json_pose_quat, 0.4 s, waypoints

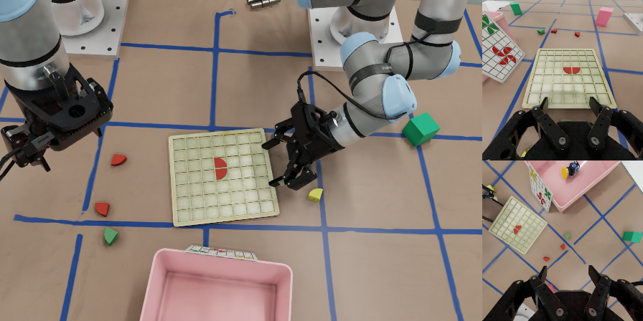R 528 -213 240, 4 -3 -100, 72 -70 5, 89. L 423 118 24, 9 -70 -71, -99 -14 1, 89. Camera 866 10 817, -50 6 -87, 0 100 7
{"right": {"position": [0.528, -0.213, 0.240], "rotation": [0.020, 0.921, 0.389, 0.012], "gripper": 0.089}, "left": {"position": [0.423, 0.118, 0.024], "rotation": [0.252, 0.699, -0.606, 0.285], "gripper": 0.089}}

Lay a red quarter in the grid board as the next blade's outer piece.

{"right": {"position": [0.492, -0.209, 0.141], "rotation": [0.014, 0.769, 0.640, 0.001]}, "left": {"position": [0.423, 0.117, 0.024], "rotation": [0.252, 0.697, -0.606, 0.289]}}
